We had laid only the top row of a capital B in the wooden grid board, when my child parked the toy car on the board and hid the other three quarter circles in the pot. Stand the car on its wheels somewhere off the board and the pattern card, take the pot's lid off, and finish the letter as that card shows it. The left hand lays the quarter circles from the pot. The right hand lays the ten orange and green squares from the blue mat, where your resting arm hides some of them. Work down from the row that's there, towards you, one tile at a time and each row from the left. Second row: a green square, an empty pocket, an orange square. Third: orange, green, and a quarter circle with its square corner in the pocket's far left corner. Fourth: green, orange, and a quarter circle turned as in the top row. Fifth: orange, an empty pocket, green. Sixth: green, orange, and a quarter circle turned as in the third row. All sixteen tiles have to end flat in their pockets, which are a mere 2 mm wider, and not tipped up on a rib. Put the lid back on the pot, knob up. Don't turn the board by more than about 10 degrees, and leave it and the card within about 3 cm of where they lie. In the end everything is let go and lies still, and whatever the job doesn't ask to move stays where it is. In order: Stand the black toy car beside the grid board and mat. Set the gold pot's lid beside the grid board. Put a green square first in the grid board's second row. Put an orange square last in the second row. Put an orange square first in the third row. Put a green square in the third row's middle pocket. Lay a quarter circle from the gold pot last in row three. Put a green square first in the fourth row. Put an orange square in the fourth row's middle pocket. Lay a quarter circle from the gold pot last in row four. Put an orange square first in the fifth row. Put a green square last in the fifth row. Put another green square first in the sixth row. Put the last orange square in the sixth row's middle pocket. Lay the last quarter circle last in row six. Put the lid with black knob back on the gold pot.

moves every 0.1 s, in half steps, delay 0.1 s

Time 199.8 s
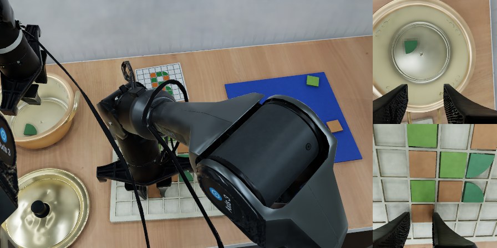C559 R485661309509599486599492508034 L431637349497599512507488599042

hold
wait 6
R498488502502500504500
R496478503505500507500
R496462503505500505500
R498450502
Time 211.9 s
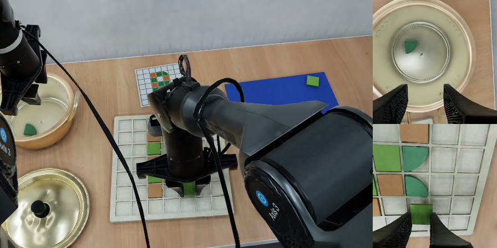C559 R501659309508598485599493507024 L431637349497599512507488599042

R498502500
R496506502
R496506503
R493506505
R493506505
R493506505
R493506505
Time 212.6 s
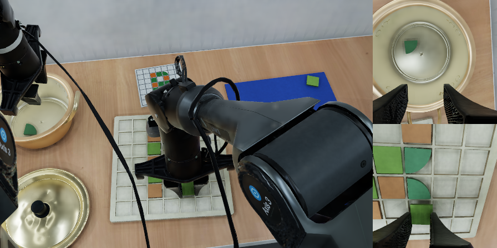C559 R501660309509598484599492507024 L431637349497599512507488599042

R493504505
R496502503
R498502504
hold
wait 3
R498500502500500500514
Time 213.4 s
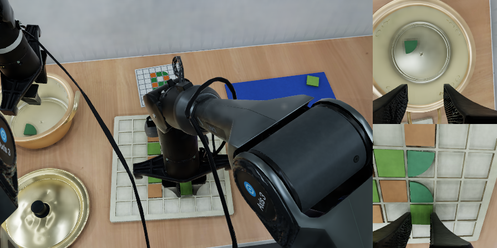C559 R500661310509598484599492507024 L431637349497599512507488599042

R500500500500500500509
hold
hold
hold
hold
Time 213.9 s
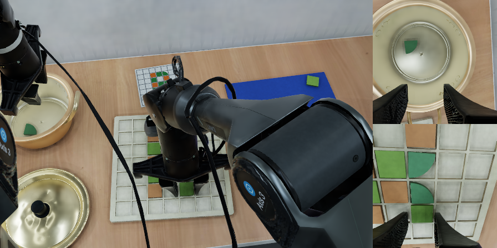C559 R500661310508598484599493507033 L431637349497599512507488599042

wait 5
R498490504504500502500
R495480507507500505500
R495464505507500505500
R498450504
R521440523504504500512
R545434544504508500512
R562450556504508498506
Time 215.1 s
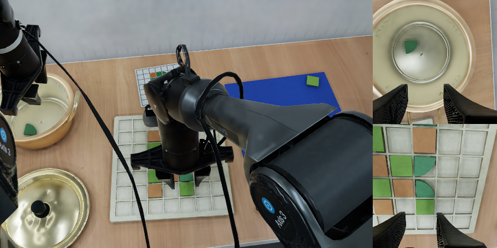C559 R500652314505599488600495504044 L431637349497599512507488599042

R571468561506506499500
R573482561506504497500
R553490543
R551494542502500496500
R559496547502502498500
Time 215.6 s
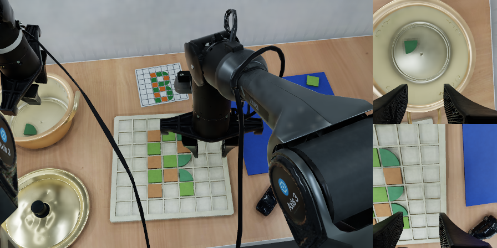C559 R511648325503600492600496498044 L431637349497599512507488599042

R569496559502504498500
R551496542
R551496542502502496500
R559498545502502496500
R570498557502504496500
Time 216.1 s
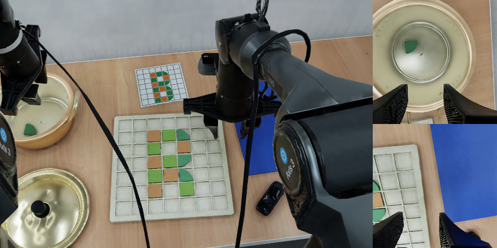C559 R520648334502600494600497494044 L431637349497599512507488599042

R554498541
R554498541502502496500
R559498545502502498500
R570496555502504498500
R552496538
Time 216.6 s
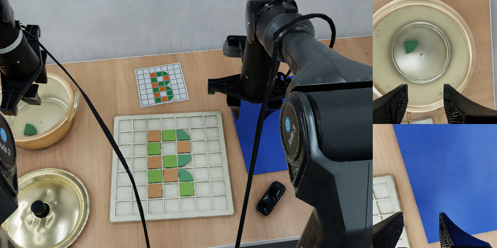C559 R531648345502600497599498490044 L431637349497599512507488599042

R552498536500502498500
R557498543502502498500
R570498555502504498500
R552498536
R552498536502504498500
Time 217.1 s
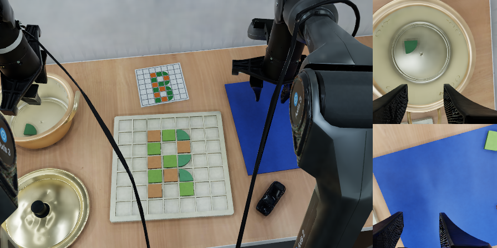C559 R542649355502600499599498486044 L431637349497599512507488599042

R556498541506504497500
R568498553508506497500
R552498536506504499500
R554500537506504499500
R561502542506504499500
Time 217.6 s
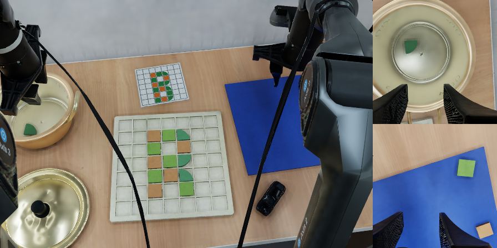C559 R552650364502600503598499482044 L431637349497599512507488599042

R567502546508504499500
R553500531506502499500
R540512517500504500500
R531522510498504502500
R529526508496504503500
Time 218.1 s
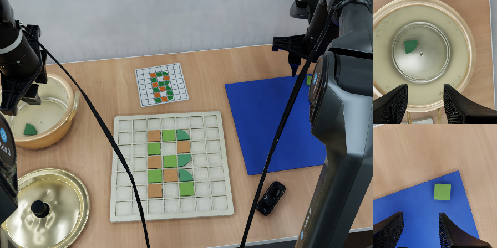C559 R562652371503600507598499478044 L431637349497599512507488599042

R528524505496504503500
R520512502
R516508502
R514506502
R516508502
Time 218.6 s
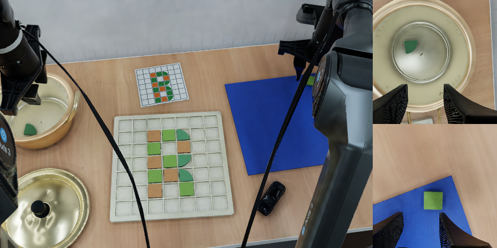C559 R566657372502600505597500476044 L431637349497599512507488599042

R516510502
R514506502
R514504504
R513506506500500500500
R513504506
